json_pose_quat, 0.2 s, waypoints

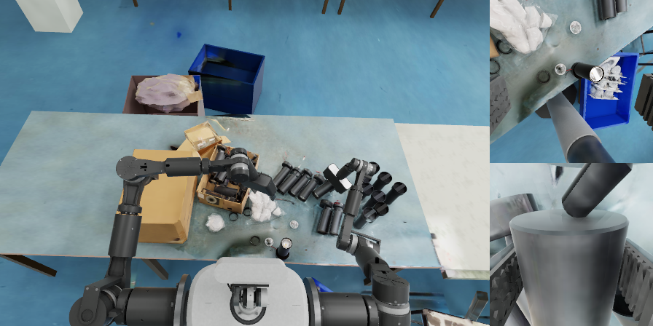R 653 -442 86, 14 11 -98, -79 -59 -18, 52. L 433 -66 399, -1 -37 -93, -51 -80 33, 80. Camera -99 28 1436, 55 -1 -84, 2 -100 3
{"right": {"position": [0.653, -0.442, 0.086], "rotation": [0.080, -0.891, 0.445, -0.038], "gripper": 0.052}, "left": {"position": [0.433, -0.066, 0.399], "rotation": [0.184, 0.947, -0.259, 0.043], "gripper": 0.080}}

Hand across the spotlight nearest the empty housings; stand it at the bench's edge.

{"right": {"position": [0.651, -0.429, 0.091], "rotation": [0.094, -0.888, 0.450, -0.031], "gripper": 0.011}}
